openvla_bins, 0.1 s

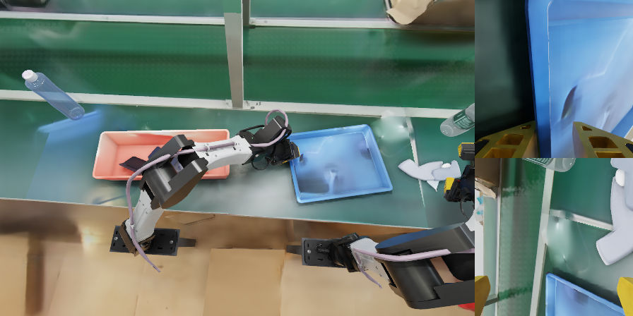R 591 20 638, 25 -51 82, 11 86 49, 93. L 188 -7 823, 70 17 69, 70 -32 -63, 22. Camera 800, -2 -34 -94

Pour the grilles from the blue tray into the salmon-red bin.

128 128 128 128 128 128 255 123 128 124 127 128 128 61
